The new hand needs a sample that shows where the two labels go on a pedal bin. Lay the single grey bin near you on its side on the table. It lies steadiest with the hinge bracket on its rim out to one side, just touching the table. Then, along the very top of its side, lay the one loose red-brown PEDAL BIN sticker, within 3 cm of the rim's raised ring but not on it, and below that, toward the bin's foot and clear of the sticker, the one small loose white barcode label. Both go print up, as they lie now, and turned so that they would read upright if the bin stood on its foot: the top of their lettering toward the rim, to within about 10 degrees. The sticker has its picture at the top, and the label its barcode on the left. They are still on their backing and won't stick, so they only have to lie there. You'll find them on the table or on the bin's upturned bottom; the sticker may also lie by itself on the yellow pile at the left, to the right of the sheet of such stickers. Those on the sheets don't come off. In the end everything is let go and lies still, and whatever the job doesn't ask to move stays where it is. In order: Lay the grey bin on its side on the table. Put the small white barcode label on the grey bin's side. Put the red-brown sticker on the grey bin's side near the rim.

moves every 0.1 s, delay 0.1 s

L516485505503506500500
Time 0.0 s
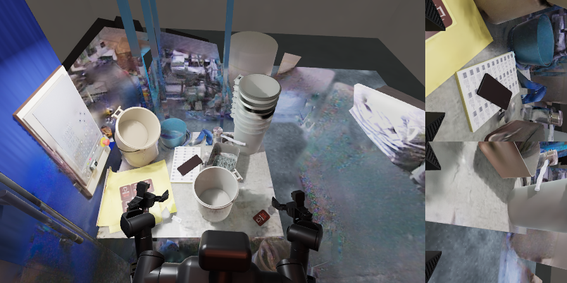C550 R601781387483559579598500522108e589773266 L428784399525558577595501469108e434778280

L532469510507511500500
L540459513509514500500
L540461512509515499500e485494516
L539461511508515500500e481492519
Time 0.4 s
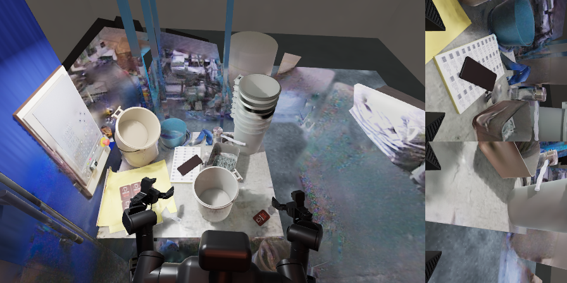C550 R601781387483559579598500522108e589773266 L441773403537551577589504455108e432777284

L537462510506514502500
L541461508504516503500
L541462507503516503500
L542465507501516504495
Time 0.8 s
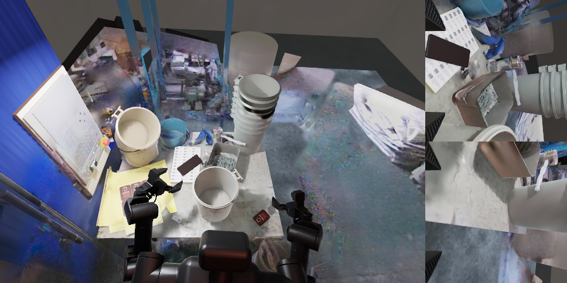C550 R601781387483559579598500522108e589773266 L459756406554547570575510435108e424771297

L545467505499517504495
L541474505498515503482
L536482505497512502484
L534487504497511501488
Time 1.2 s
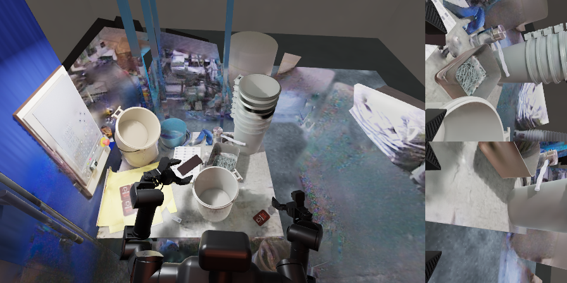C550 R601781387483559579598500522108e589773266 L476746408566551556559511420094e421763312

L534488504497510499476
L534491504496510499480
L533492504496509499485
L521494503498506499494
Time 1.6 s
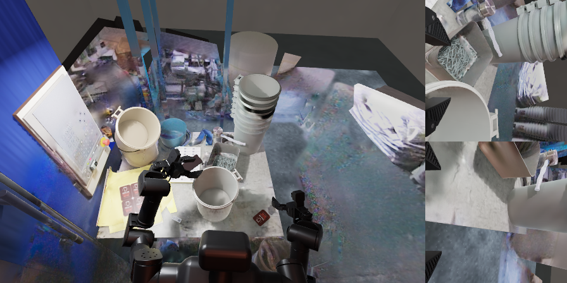C550 R601781387483559579598500522108e589773266 L489742409573553543548506412071e423757322

L518496502498505499478
L518497502498505499479
L518496501498505499484
L514497501498504499494
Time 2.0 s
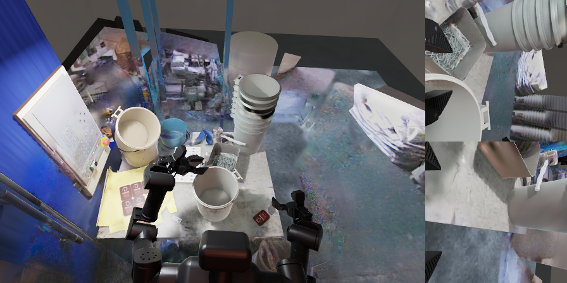C550 R601781387483559579598500522108e589773266 L496741410576553537542503409051e426754326

L511497501499503499500
L509498501499502499500
L508498500499502500500
L509498500499503500500
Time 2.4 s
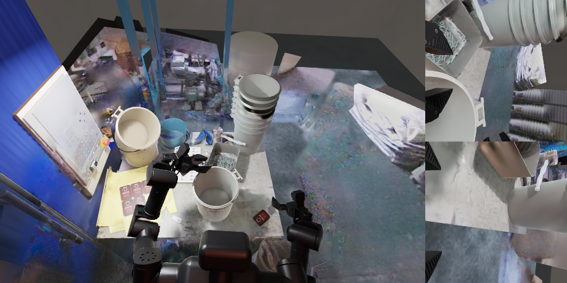C550 R601781387483559579598500522108e589773266 L500740411578553534539502408051e428752329

L509498500
L508498500499502499500
L505499500
hold
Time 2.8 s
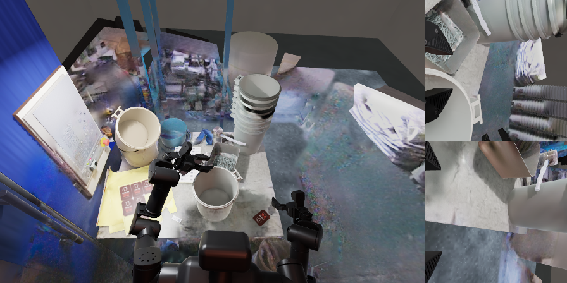C550 R601781387483559579598500522108e589773266 L502739411579553532537501407051e430751330

hold
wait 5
L498512500
L496523499
L495526499498500500500
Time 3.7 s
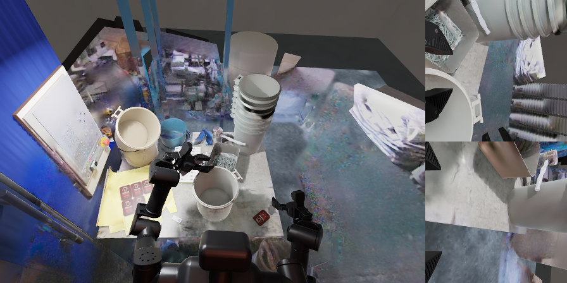C550 R601781387483559579598500522108e589773266 L502743410579553531536501407051e430753328

L497521499499500500493
L498517501500500500493
L498517500499500500495
L498513500
